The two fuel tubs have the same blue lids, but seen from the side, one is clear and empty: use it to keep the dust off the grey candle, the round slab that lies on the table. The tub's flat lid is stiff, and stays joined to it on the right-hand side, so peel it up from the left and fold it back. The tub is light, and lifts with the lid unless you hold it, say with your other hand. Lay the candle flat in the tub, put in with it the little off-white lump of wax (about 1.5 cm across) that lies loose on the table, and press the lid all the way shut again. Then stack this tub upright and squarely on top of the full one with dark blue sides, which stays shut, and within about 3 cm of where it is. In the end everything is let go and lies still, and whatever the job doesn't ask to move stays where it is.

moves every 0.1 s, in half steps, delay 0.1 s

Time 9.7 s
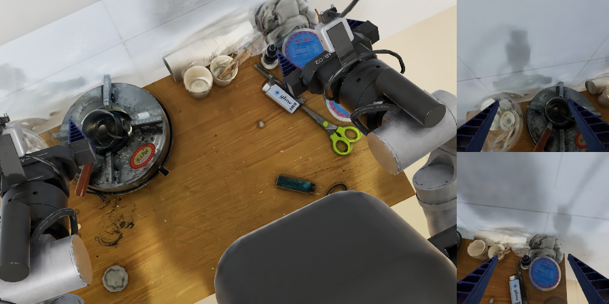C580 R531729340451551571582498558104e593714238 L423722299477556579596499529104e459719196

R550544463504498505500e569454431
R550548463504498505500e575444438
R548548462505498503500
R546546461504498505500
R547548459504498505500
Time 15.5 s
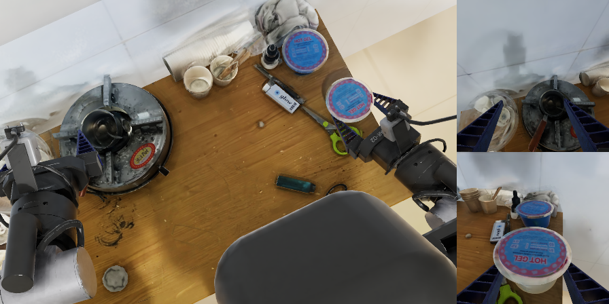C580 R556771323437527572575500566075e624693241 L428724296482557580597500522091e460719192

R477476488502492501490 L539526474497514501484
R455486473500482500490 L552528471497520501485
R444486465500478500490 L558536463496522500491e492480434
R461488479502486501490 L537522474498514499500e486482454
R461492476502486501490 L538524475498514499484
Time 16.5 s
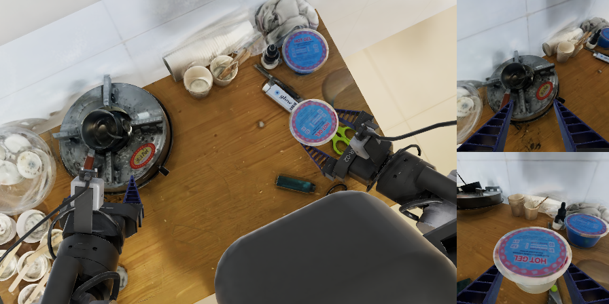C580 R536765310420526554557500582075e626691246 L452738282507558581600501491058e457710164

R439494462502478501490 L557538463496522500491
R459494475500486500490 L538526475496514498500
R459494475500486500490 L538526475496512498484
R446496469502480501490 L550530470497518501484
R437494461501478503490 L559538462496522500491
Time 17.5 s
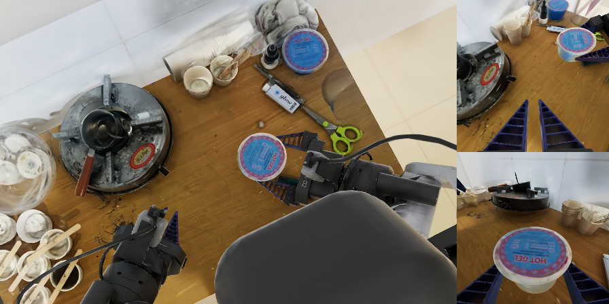C580 R511765293407527526528500596074e621695258 L476752268531561573591502459017e455702153

R461496479502486501490 L539528478496514498484
R453504470502482501490 L550534475497520501484
R446504466502480501490 L558538472498522499494
R464502478500486500490 L536524483498514499500
R475514487 L523524499498506499500
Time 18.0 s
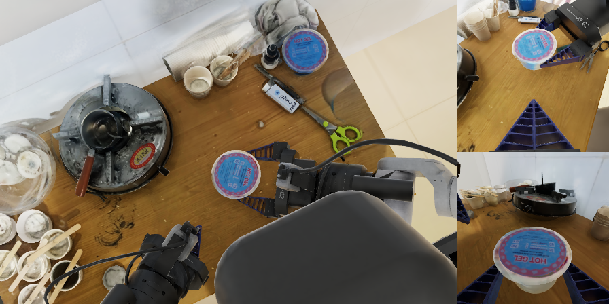C580 R500766285404527513513500599074e615698265 L488759262542562566584500446000e453701152

R481528490 L519526510
R479528489 L518526512
R487518495 L513518509
R494506499 L510514510
R496502503 L509514512
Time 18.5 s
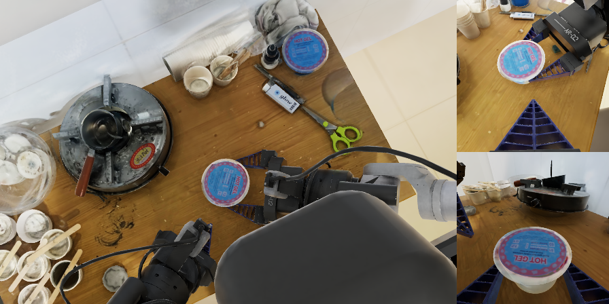C580 R496772282404527511512501599074e610702265 L492765263544563565583500444000e454704155

R496500503 L507512513
L506510510
R497498501 L504510509
R497500501 L505510507
R499500502 L505510507
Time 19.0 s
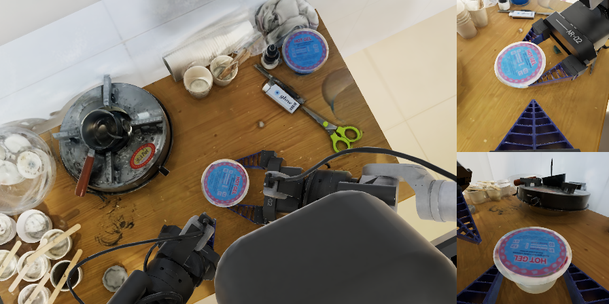C580 R496773282404527511512501599074e610703265 L493767266544563565583500444000e456706157

R499502502 L505508507
L503506506
L503502504
hold
hold
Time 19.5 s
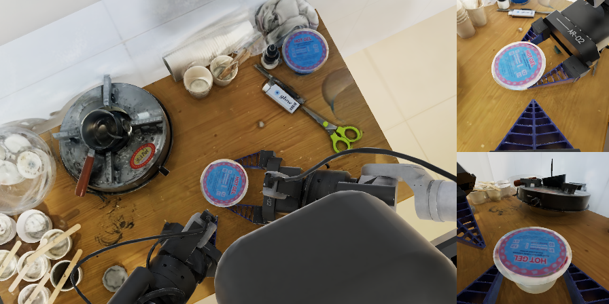C580 R495773282404526511512500599074e609703265 L494769267544563565583500444000e457708159

hold
R502502501 L501500514
R502504501 L503502529
R502504501 L503502529
R502504501 L503502520
R502504501 L501490512
R502504501 L500476509
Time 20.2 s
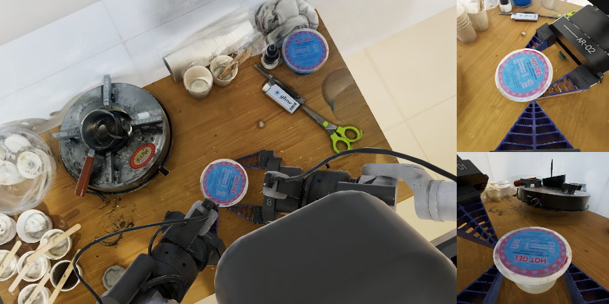C580 R495773282404526511511500599074e609703265 L495769272544563564583500444000e457710163

R502504501 L498464512
R503504499 L497458519
R502504496 L496450532504504500500
R502504496 L497442544504506500500
R502504492 L492440561507510499500
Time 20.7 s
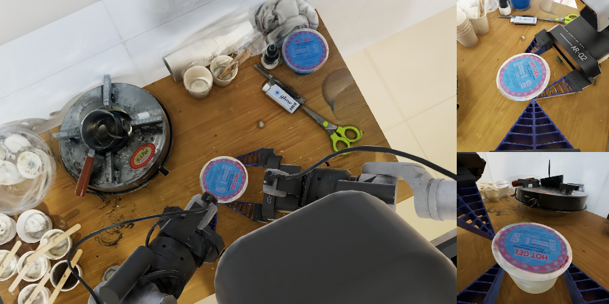C580 R495773284404526512512500599074e609703265 L494764272544565562582498443000e456711165

R500504487 L489444571509512500500
R500504487 L489470546504508500500
R500504487 L491482538503508499500
R500504487 L494488540502508501500
R500504487 L491486545502508501500
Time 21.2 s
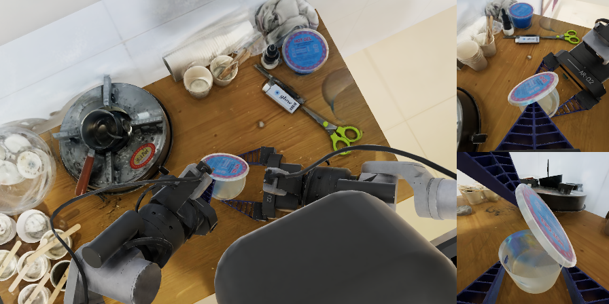C580 R496773284404526512513500599075e609703265 L493755285551563559576499435000e449714180

R500504487 L496490532502506501500
R499504488 L496492528502504501500
R501504489 L498494524
R501504489 L499494522503504499500
R501504489 L500494521
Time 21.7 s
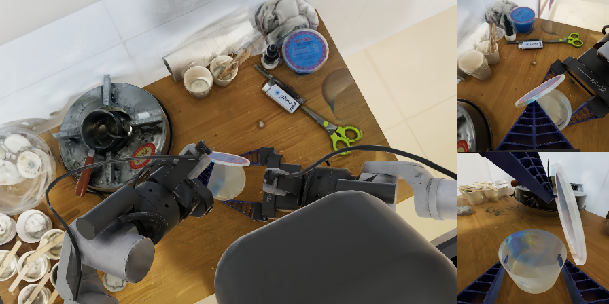C580 R495773284404526512512500599075e609703265 L493754291553564556573499432000e446714188

R502504488 L498494520
R501504489 L500494521503502499500
R501504489 L501494519
R501504489 L499494518
R501504489 L500494513
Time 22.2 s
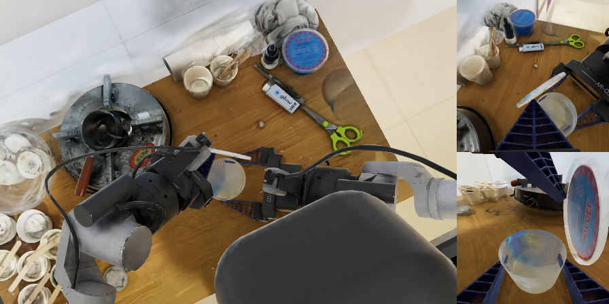C580 R495773284404526512512500599074e609703265 L493754294555563555571499430000e445714192

R502504488 L500494509
R501504489 L499494506
R501504489 L499494506
R501504489 L499494506
R501504489 L499494506
R502504488 L499496506
R502504488 L500496504
R501504489 L500496504
R501504489 L498496504
R501504489 L499498502
R501504489
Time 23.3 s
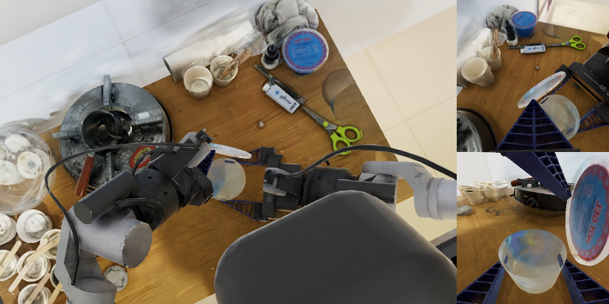C580 R495773284404526512512500599074e609703265 L493754295555563555571500430000e445714194

R502504488
R502504488
R501502489500498500514 L481500476
R500502491 L465500451
R500500496500500500496 L469508452
R497494505502502501514 L471512448495498502514
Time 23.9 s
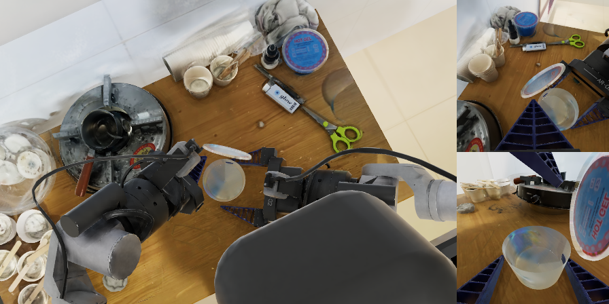C580 R496774282404527511511500599086e609703265 L489752292555561557571501430000e443713189

R497492505501500503519 L464512440495496502506
R497492505499500502515 L474516452493498501500
R497492505 L478516456491490500500
R495492504 L472516451489480503506
R527486501500502500500 L472520446487478502512
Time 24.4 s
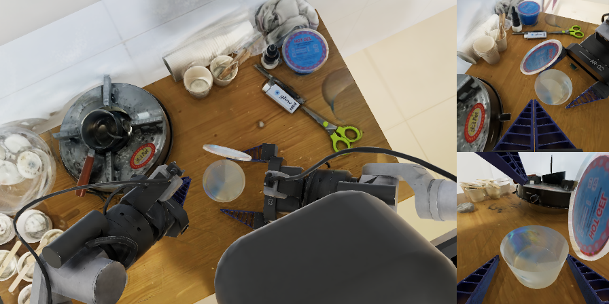C580 R496774283404527511512500599100e610702265 L481753282550564559577500436004e442710177

R556480498499502497500 L478516452488482501510
R567480493498502495500 L478518456489484503500
R561478506497504489496 L475518450489480503507
R561480517496504482500 L472520442487476502507
R540484531495506475487 L469520440486476501511
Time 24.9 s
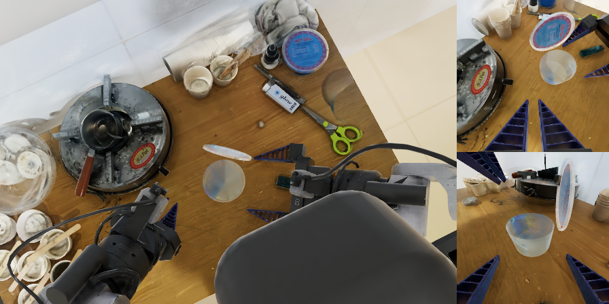C580 R511771283407535512514501599098e619694264 L474756272536569562588498452018e448707164

R518490537494508469489 L471520441486476501508
R503488545491508470484 L469522440486476501511
R503488549491506470489 L472520439486474501508
R500486550494506469485 L469520440487474502511
R498488549495506468490 L472520439487476502508
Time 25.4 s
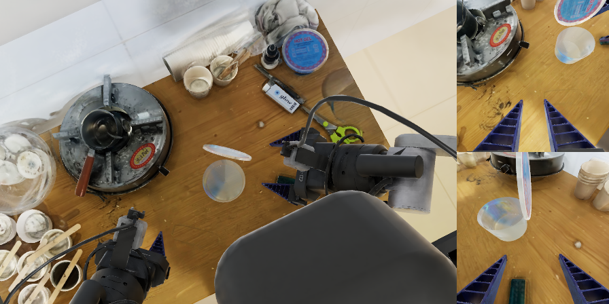C580 R517772293423562514521504598075e623687270 L464759259520575563596496474035e457702152

R495488543494506469485 L469520440486474501511
R491486541494506469490 L471518441486474501508
R492486536494506469486 L472520439486474501511
R490484540496506470490 L472520439487474500507
R492488536495506472486 L474518443488478501511
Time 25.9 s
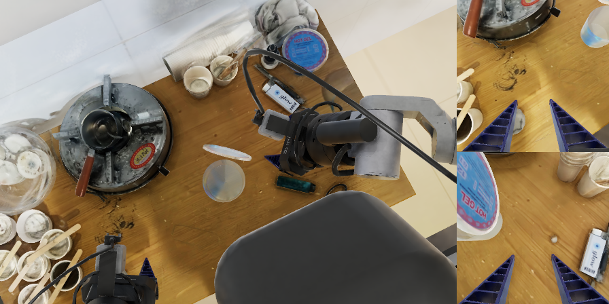C580 R518771303447584513529503596053e614688281 L455762246503581558600497498051e468697145

R493490530495506477490 L477516451488482501508
R494492524496504482494 L483514459491484500505
R494494515499502490500 L494510474493490501500
R496496512498502492491 L497510476494492499507
R497498510497502489491 L497510476494494499507
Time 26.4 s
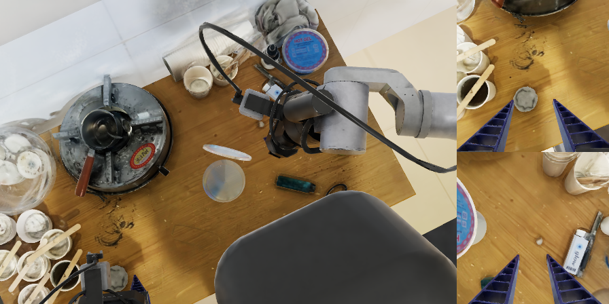C580 R518770309463592511533502594040e603690290 L449764239494584554599499512061e475694142

R495494513499502490495 L496512473492492498500
R495496509499502493500 L496510478494494499500
R496496507498500495500 L498510478494496499500
R496496507498500495500 L498510478494494499500
R497496510498502495500 L500510479494494499500
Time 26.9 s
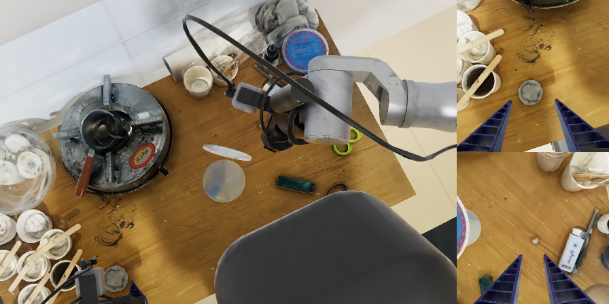C580 R518769311471595510535501594033e598690293 L447765235491585552598500518066e477693141

R496498507498502495500 L500508479494496499500e493490492
R497498505 L502508483e487490491
R496496500 L507508488
R498498499 L507508490
R496498500 L507508490
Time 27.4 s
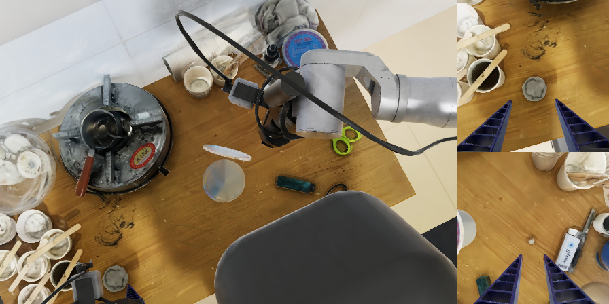C580 R518769313474596510536500593033e595690295 L446765234489586550598501521066e476692140

L507508490
L505506491
L502504492
L502502496
hold
hold
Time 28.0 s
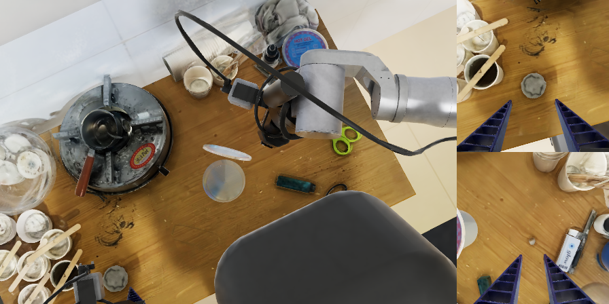C580 R518769312474596510536500593033e595691295 L447766233490587549598500520066e476692140

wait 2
R495518502 L500516509
R490532501 L496528516
R494536499 L494528519
R496532500 L495520518
R497526501 L497516514
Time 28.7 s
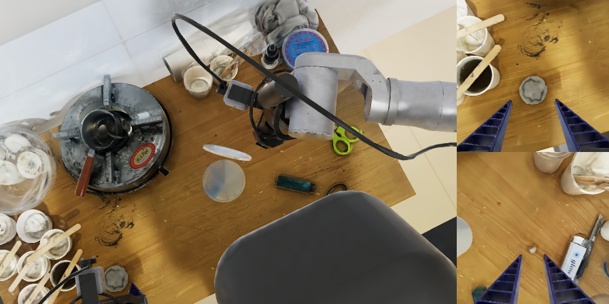C580 R515774313473596510536500593033e593693294 L446771235490587549598500521066e475695143

R500518500 L496514512
R503512499 L497512510e485504503
R501510498 L497510510e483504502
R502510496 L495508509
R502510496 L495508509
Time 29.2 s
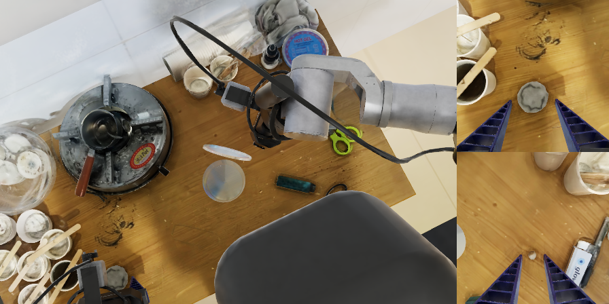C580 R515777313474596510536500593033e591694293 L446775237490587549598500521066e473697145

R503510499 L496508507
R503508499 L497506505
R504506497501500498475 L497502505502500501470
R502504496501500498475 L498500504502500501470
R502502496498500499486 L498500504502500501481
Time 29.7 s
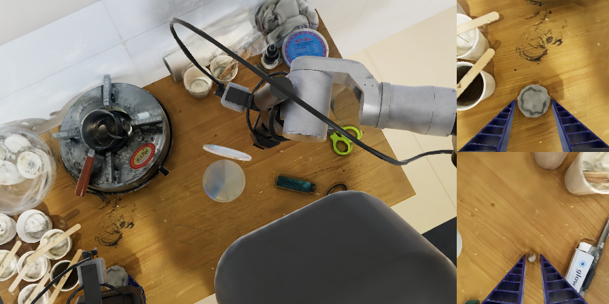C580 R515779314474596510536500593016e591695293 L446776238490587549598500521051e472698146

R504502497 L499500502500500500489
R504502497 L500500500500500500489
R503502499 L500500500500500500489
R503502499
R503502499
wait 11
R505472496 L516460513498512499490
R506444489 L531420526498526499490
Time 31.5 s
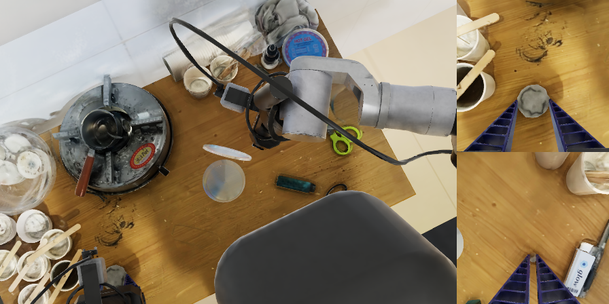C580 R514779313474596510536500593011e591695293 L446776238490586549598500521047e473699146

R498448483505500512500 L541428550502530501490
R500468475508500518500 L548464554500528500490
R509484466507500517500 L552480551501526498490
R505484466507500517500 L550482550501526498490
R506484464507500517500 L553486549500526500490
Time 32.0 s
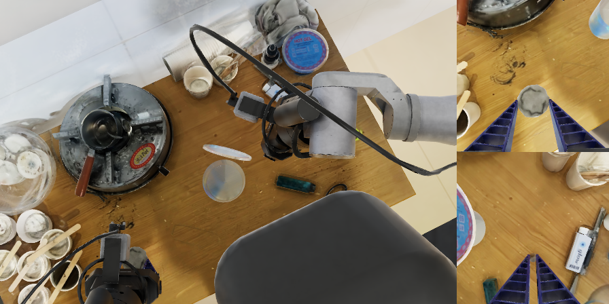C580 R518770307466593514537500593011e601693289 L458765248504588548600498496047e463704153

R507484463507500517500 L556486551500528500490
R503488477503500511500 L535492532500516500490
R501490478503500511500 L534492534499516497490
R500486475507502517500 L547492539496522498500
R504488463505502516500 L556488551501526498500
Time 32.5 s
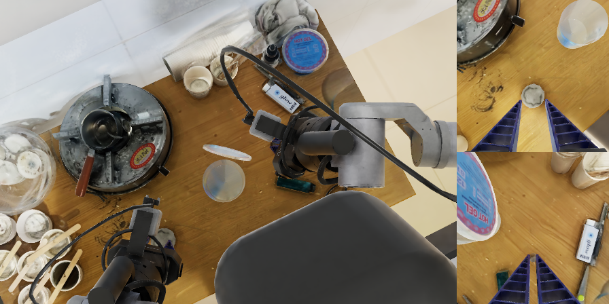C580 R520768300456588519537499593011e611692282 L469762258514589544597496477036e459711164

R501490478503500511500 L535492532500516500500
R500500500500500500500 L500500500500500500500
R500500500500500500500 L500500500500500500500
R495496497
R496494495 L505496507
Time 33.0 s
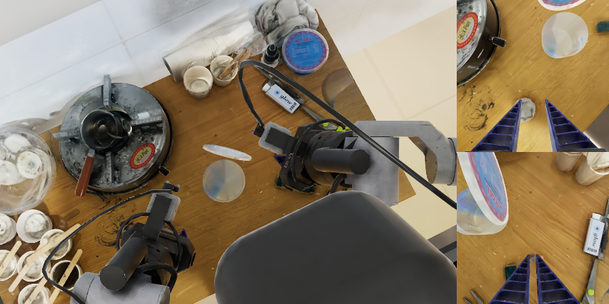C580 R521768296452586520538500593011e615691277 L475761262518588543595496469036e457714172

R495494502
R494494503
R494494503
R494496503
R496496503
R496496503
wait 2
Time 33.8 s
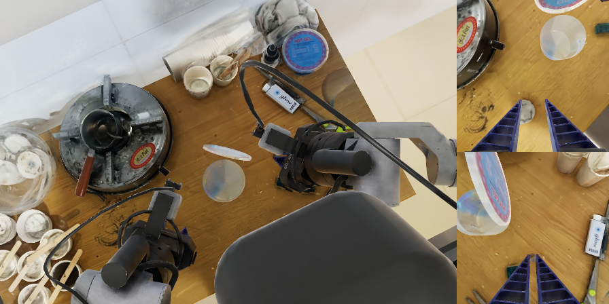C580 R521768296451585520538500593011e616691276 L475761263518588543595496468036e457714173

hold
hold
L487510486498510504511
L474518472494520506511
L466522470493522508519
L471516478494518506513
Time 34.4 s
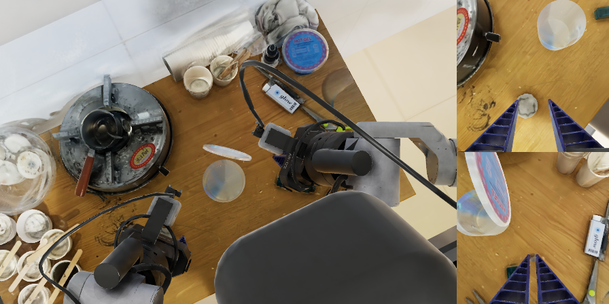C580 R521768296451585520538500593011e616691276 L473764259520590539591497459048e453713171

L477512483497514505508
L487506491498508504500
L490506490499506502513
L490508490499508502512
L488508489496506503507
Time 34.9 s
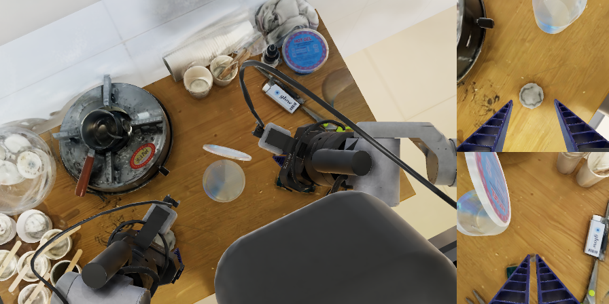C580 R521768296451585520538500593011e616691276 L469766256521591535587499450063e448711170

L490506490496506503500
L489506492499506502500
L489506492499506502500
L490506490499506502500
L494504494
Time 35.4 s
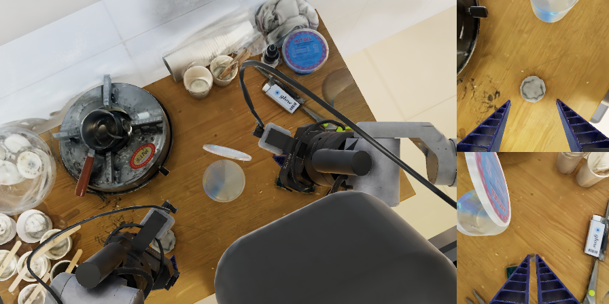C580 R521768296451585520538500593011e616691276 L467768253521592532583500445069e445709169

L496502498
hold
hold
L503514504
L504526509
L509528509
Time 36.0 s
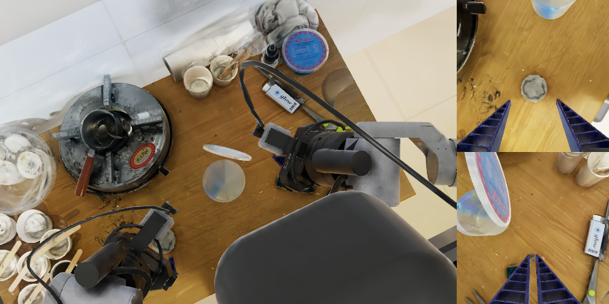C580 R521768296451585520538500593011e616691276 L466770253521593532583500444069e445709169

L506522510
L505516507
L503512506
L504512505
L502512505
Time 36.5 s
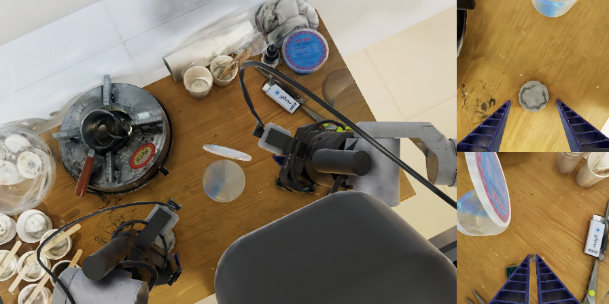C580 R521768296451585520538500593011e616691276 L468775255521593531583500444069e447710171

L502512505
L503510506
L504508505
L503504504500500500464
L499500502500500500464
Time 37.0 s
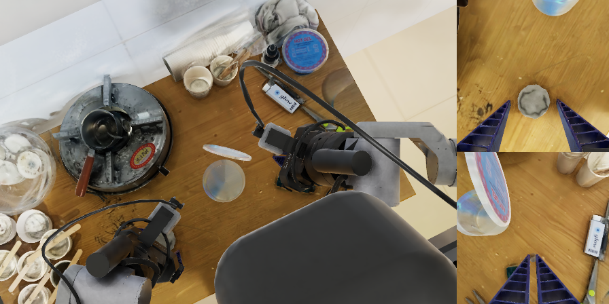C580 R521768296451585520538500593011e616691276 L468777256521593531583500444069e448711171

L499500502500500500476
L500500500500500500488
L500500500500500500488
L500500500500500500488
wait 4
R505496487502500505500 L503472504
R508492473505500512500 L508446507
R511494463504502514500 L520436527501502498490
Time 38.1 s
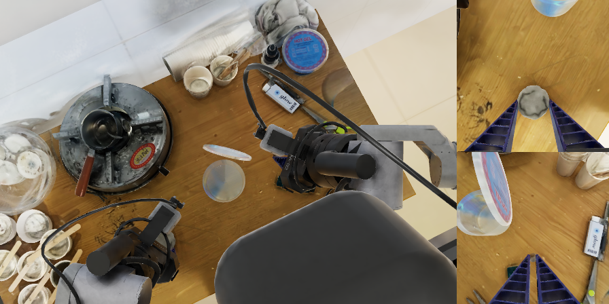C580 R521767296450584521537499593011e617691275 L468776255521593530583499444046e448711172

R511492463502502513500 L531440535502502496490
R508496477501500507500 L523462529
R506498481502500505500 L531478531502502496490
R504494480504500509500 L543482542498502495490e494510561
R504496475501502510500 L542482543e490506561
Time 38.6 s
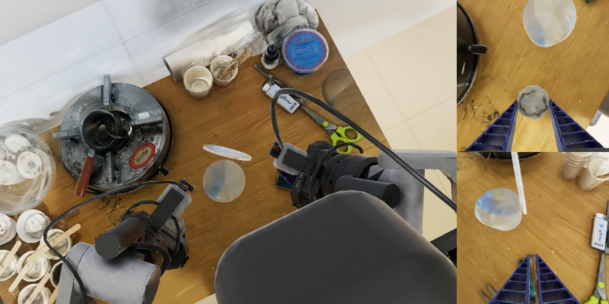C580 R523765289442577524538499593011e624689265 L476764263524592530583497444046e448714183

R502496476501502507500 L543484542500502496490
R498494474502502508500 L548484546
R497494476502500508500 L541484543500502496490
R494498474 L540492540e488494555
R488496475501500503500 L539498537e482490554
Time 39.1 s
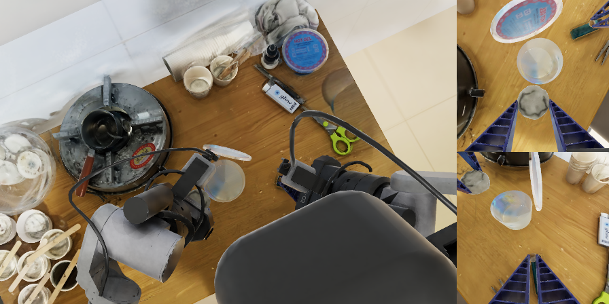C580 R523764283437573526538500592011e627688257 L486760273528591530582494443046e449716197

R487496474500500504500 L534498534
R493500483 L523498521
R492500485 L518502517
R492498486 L516506516e481488526
R492500486499502502500 L516504516e474484527
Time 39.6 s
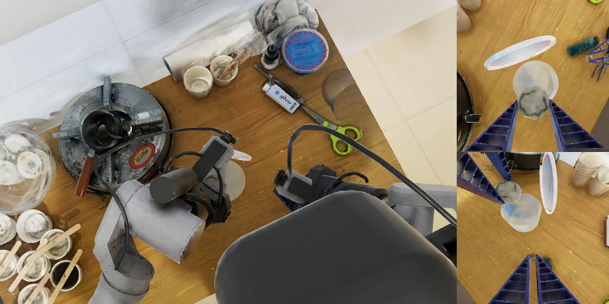C580 R520763279435571527538500592011e626690253 L493760280528591529582493443046e449715206

R492500489 L508504514
R495502488 L512502511
R498500492500500500500 L512502511
R498500492 L510502510e487490516
R496500491501500503500 L509502509e482488517
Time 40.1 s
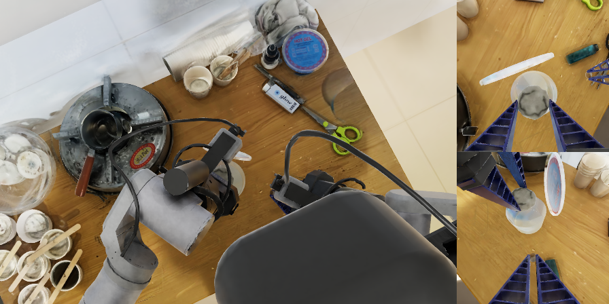C580 R519762277435571528539500592011e625692250 L497761283528591529582493443046e447713212

R496500491 L507502508
R498502492 L506502506
R498502495 L505500503
hold
Le492496502
